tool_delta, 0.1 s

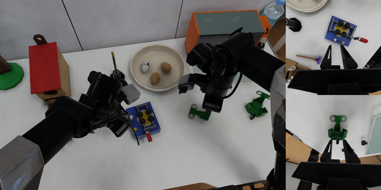R 211 584 261, 10 99 -5, 35 1 94, 34. L -56 582 218, 37 88 30, 63 0 -78, 29. Camera 673, 0 89 45, 100 0 0

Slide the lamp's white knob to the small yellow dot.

R499500509499500504501 L501499522501500500499
